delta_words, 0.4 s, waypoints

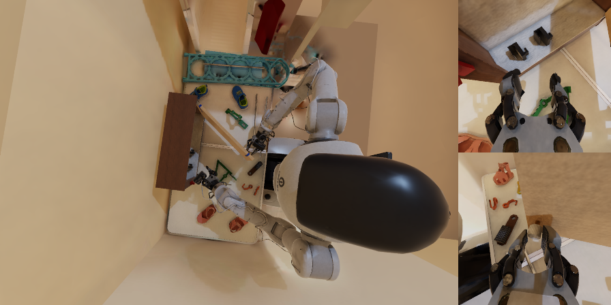R 123 1104 41, -50 31 -81, -85 0 53, 28. L -153 1076 -71, -60 59 54, 66 -1 75, 56. Camera 1189, 0 100 4, 100 0 0

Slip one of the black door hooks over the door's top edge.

R left 2 up 1 tipaway 0 close 16 L left 26 up 7 away 50 ccw 8 tipright 3 close 7
